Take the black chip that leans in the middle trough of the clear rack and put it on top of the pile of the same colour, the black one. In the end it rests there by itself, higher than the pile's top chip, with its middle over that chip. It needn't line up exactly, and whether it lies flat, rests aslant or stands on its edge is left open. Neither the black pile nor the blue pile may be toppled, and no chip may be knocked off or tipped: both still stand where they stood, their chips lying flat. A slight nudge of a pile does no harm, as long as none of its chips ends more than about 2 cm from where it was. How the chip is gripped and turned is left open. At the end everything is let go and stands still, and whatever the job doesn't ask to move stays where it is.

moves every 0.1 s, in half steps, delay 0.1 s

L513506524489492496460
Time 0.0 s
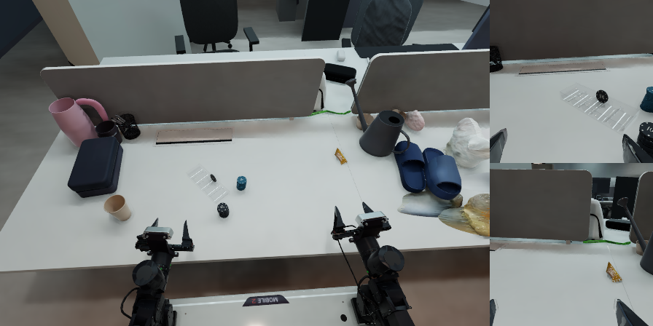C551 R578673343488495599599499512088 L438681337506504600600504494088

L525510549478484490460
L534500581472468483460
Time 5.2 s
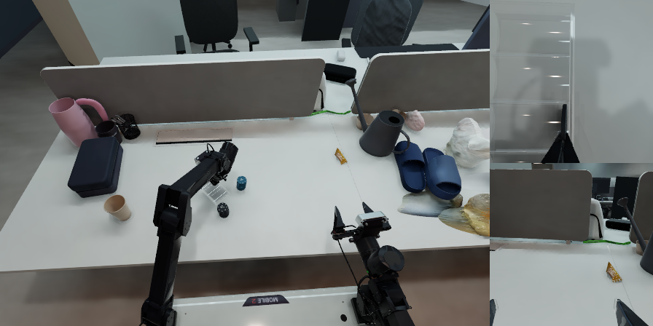C551 R578673343488495599599499512088 L463713400470587540574494567002

hold
hold
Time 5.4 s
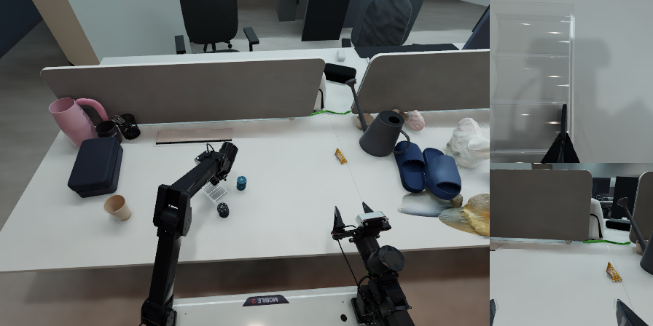C551 R578673343488495599599499512088 L463713400470586541574494567002

L499484497
L497470497
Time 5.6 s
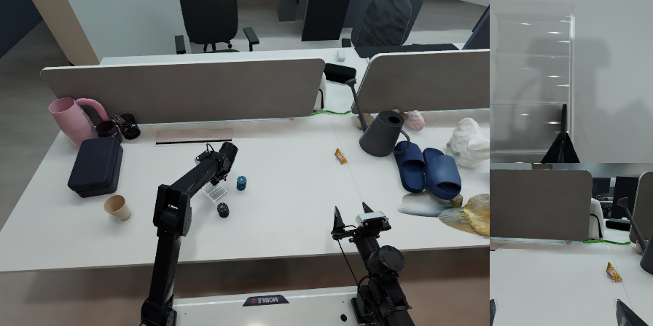C551 R578673343488495599599499512088 L463713400471587541574494567002

L498450495
L500434494501500496499
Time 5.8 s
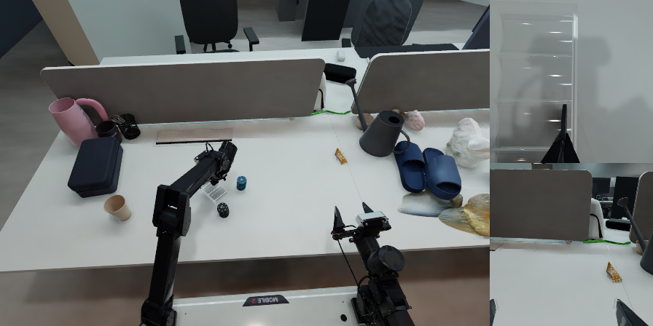C551 R578673343488495599599499512088 L462712399471587539574494567002

L507430469502504484499
L512436443500506472499
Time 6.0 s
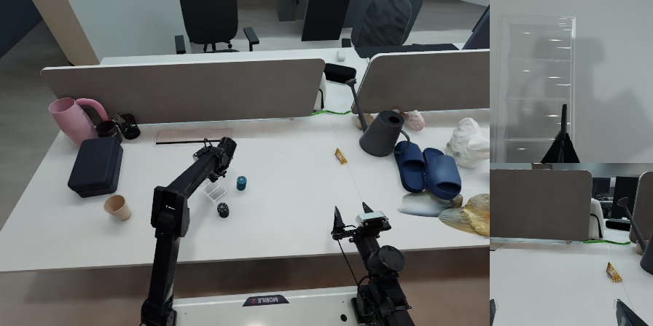C551 R578673343488495599599499512088 L462707399472587540574493567002

L525444415501510458499
L532454401500514447499
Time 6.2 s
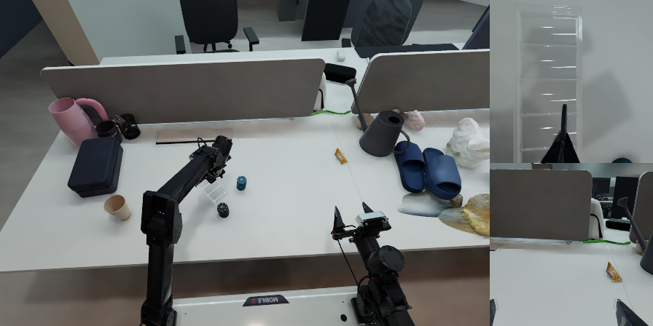C551 R578673343488495599599499512088 L463700391483590540574485565002

L540466396501516439499
L541474400502514437499
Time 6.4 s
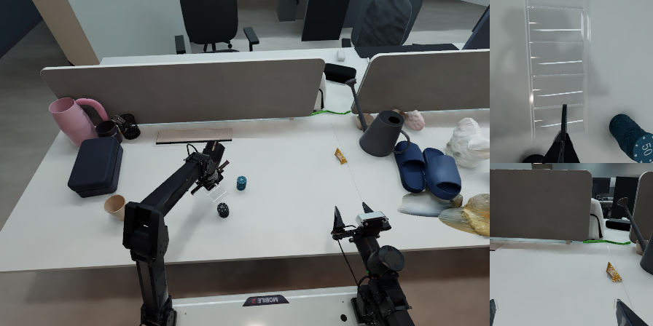C551 R578673343488495599599499512088 L466696380501592539573473562002

L540486414502514443499
L535492428503512450499
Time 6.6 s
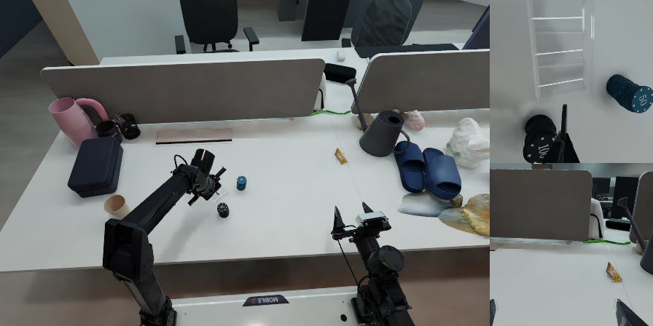C551 R578673343488495599599499512088 L468695372515591538571463560002

L527500455503508463499
L520504475504506472499
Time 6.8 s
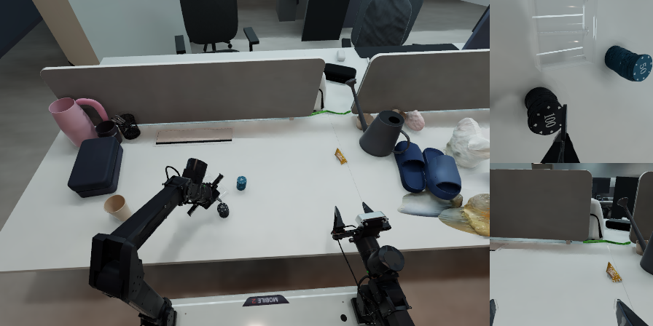C551 R578673343488495599599499512088 L471695363533587537565451557002

L513500494504502484499
L508494501503500492499
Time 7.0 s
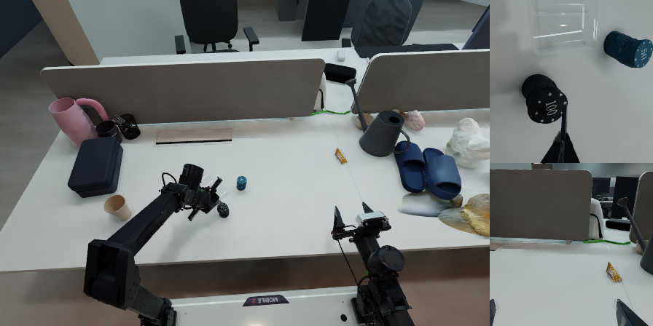C551 R578673343488495599599499512088 L472696360540584536562446556002

L507492505
L505494504
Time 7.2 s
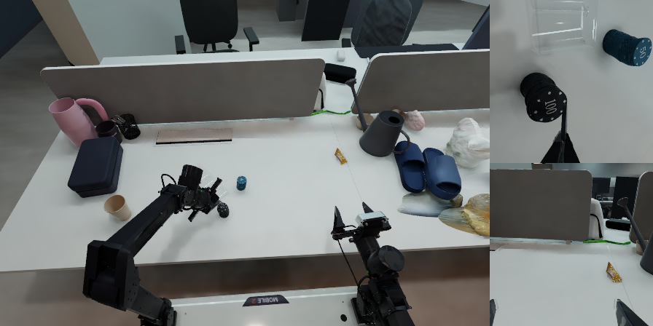C551 R578673343488495599599499512088 L472696360541584537562445556002

L506494502
L504496501
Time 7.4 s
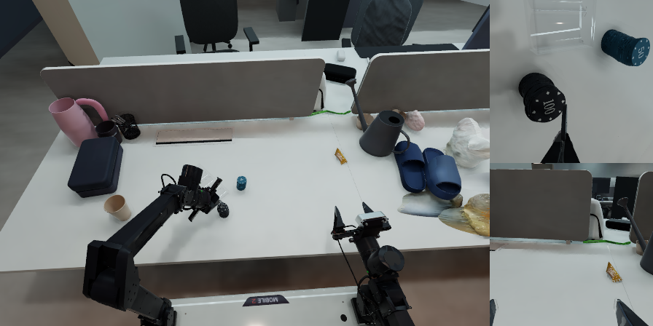C551 R578673343488495599599499512088 L473695360541583537561444556002

L502496501
hold
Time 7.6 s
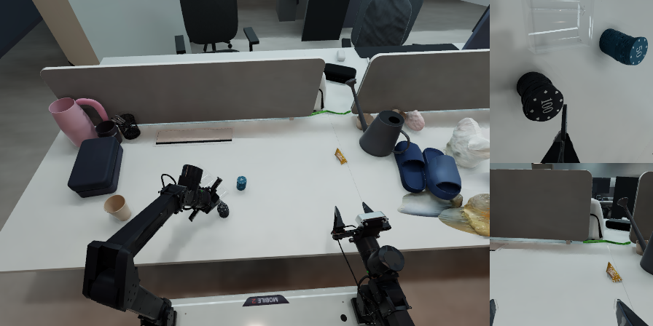C551 R578673343488495599599499512088 L473695360542583537561444556002

hold
L501508503
L503514503
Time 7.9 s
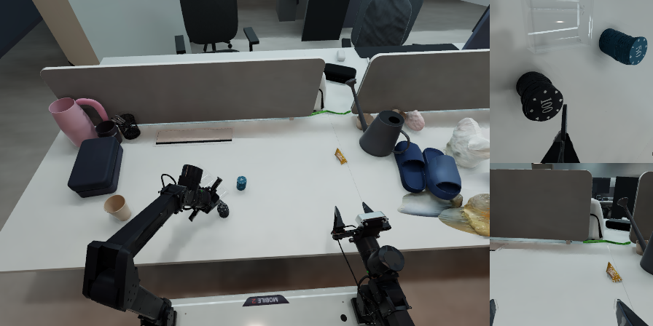C551 R578673343488495599599499512088 L473695361542583538561444556002

L503518503
L502522501
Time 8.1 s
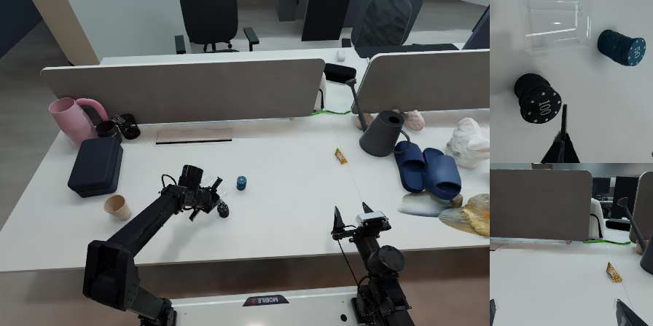C551 R578673343488495599599499512088 L473695361542582538561443555002

L502522501
L502522501
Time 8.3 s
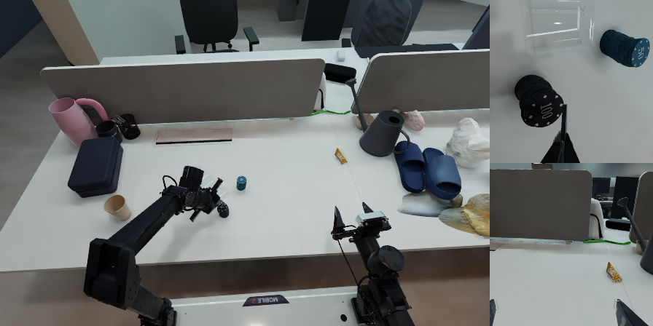C551 R578673343488495599599499512088 L473697361542582538561443556002

L501516503
L499510502
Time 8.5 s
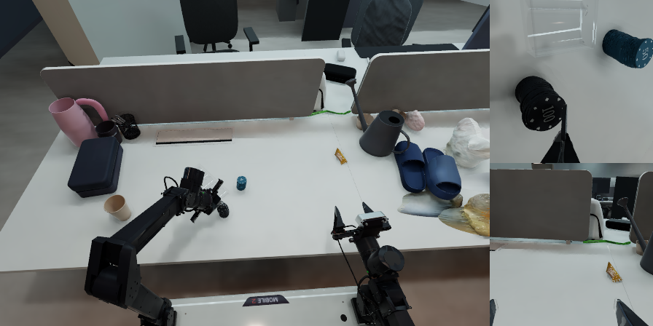C551 R578673343488495599599499512088 L474698361542582538561443556002

L498508499
L498506499
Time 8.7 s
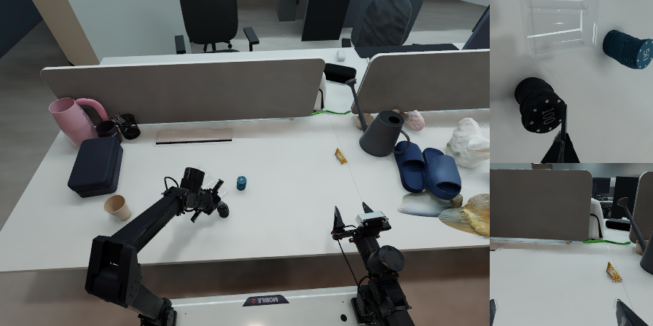C551 R578673343488495599599499512088 L474699361542582538561443555002

L498506499
L498506499
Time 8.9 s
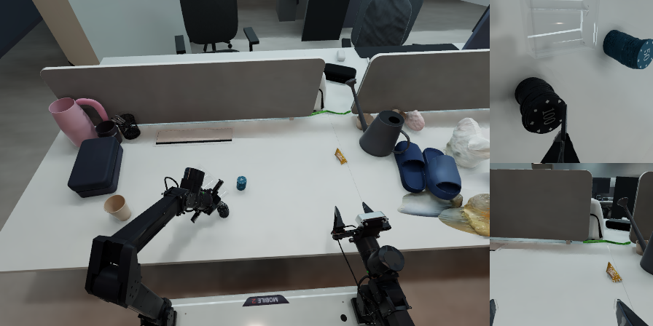C551 R578673343488495599599499512088 L474699361542582538561443556002

L498504499
hold
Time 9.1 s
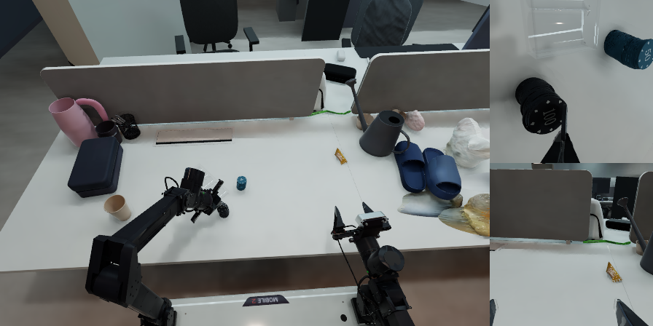C551 R578673343488495599599499512088 L474699361542582538561443556002

hold
L498502499500500500540
L500502500500500500540
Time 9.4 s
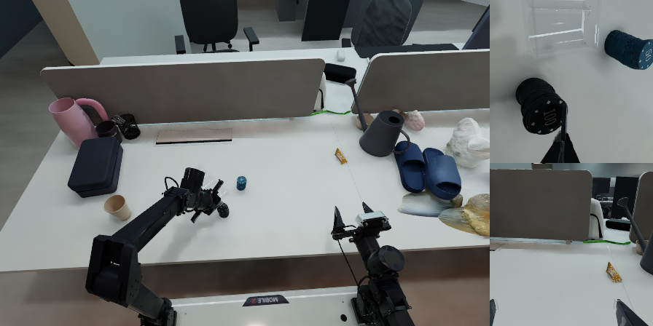C551 R578673343488495599599499512088 L474699361542582538561443556002

L500500500500502500540
L500500500500502500522
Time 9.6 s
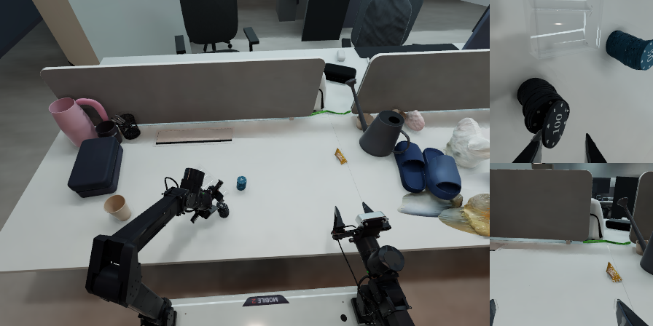C551 R578673343488495599599499512088 L473700361542583538561444556038

L500500500500502500509
L502498501
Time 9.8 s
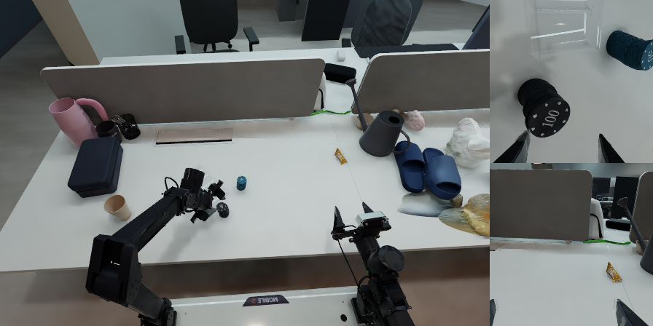C551 R578673343488495599599499512088 L473700361542583537561444556052

hold
hold
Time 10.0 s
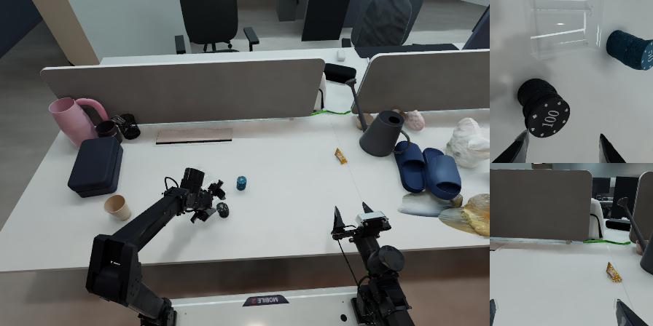C551 R578673343488495599599499512088 L473700361542583537561444556053

hold
hold
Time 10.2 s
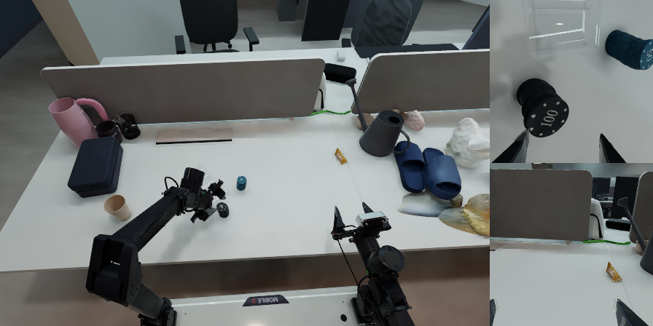C551 R578673343488495599599499512088 L474700361542583537561444555053

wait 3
L496486494
L491472490
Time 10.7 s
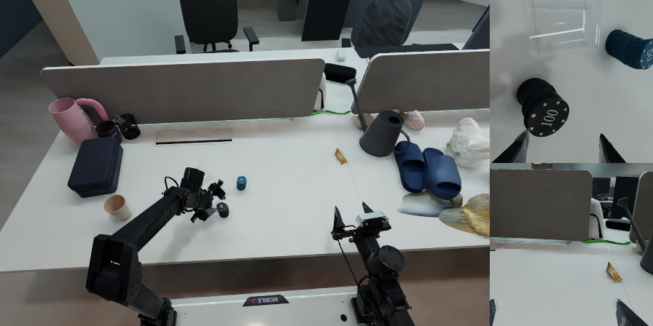C551 R578673343488495599599499512088 L474700361542583537561444556053

L482446485
L475426480
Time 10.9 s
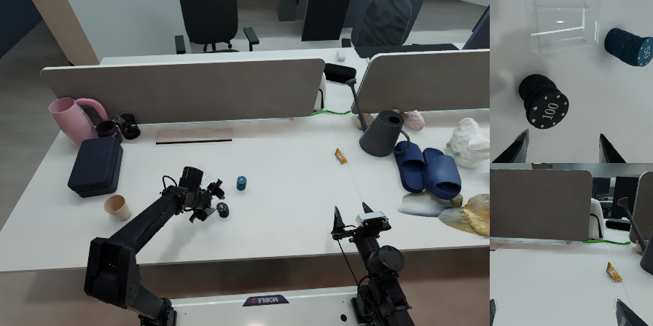C551 R578673343488495599599499512088 L473696360542583537561444556053

L475426476
L477434475
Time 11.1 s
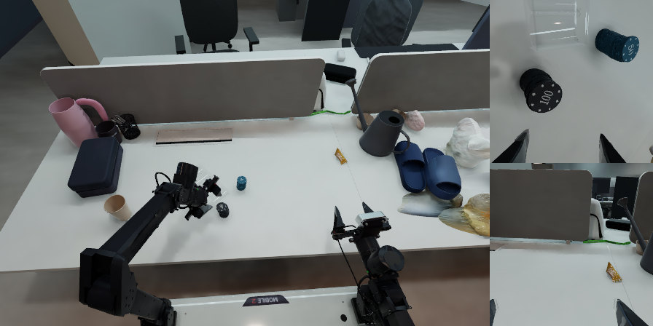C551 R578673343488495599599499512088 L470689359542582538561443555053

L487466483
L495488490
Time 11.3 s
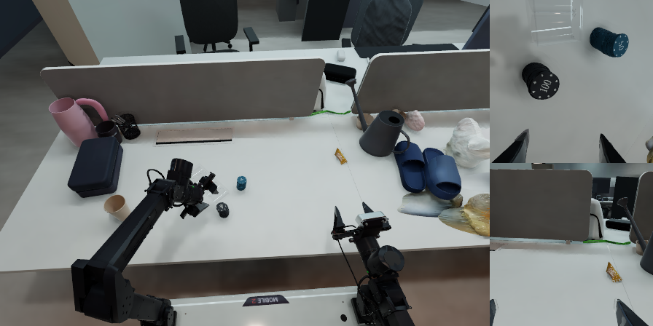C551 R578673343488495599599499512088 L468683357542582538561443555053

L499500496
hold
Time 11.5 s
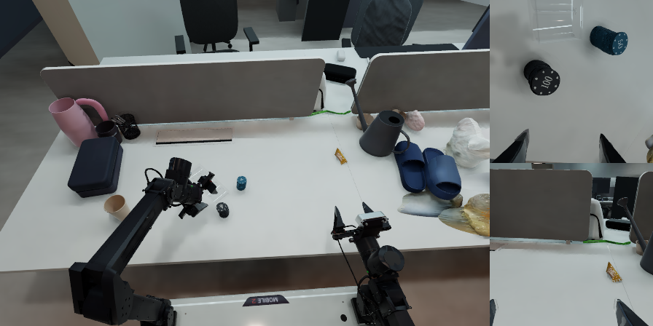C551 R578673343488495599599499512088 L468683357542583537561444555053

hold
hold
